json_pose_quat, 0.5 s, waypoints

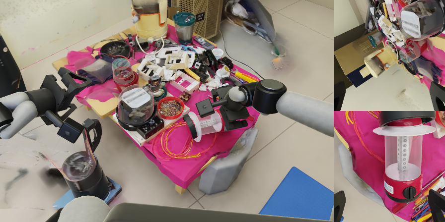R 486 -96 172, 23 16 -96, 90 34 28, 89. L 390 290 337, 75 -43 -50, -21 55 -81, 89. Camera -42 46 794, 65 4 -76, 7 -100 1
{"right": {"position": [0.486, -0.096, 0.172], "rotation": [0.052, 0.557, 0.818, 0.134], "gripper": 0.089}, "left": {"position": [0.390, 0.290, 0.337], "rotation": [0.329, -0.282, 0.818, -0.379], "gripper": 0.089}}

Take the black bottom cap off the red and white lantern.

{"right": {"position": [0.507, -0.085, 0.173], "rotation": [0.052, 0.541, 0.826, 0.148]}, "left": {"position": [0.405, 0.277, 0.335], "rotation": [0.293, -0.313, 0.799, -0.421]}}
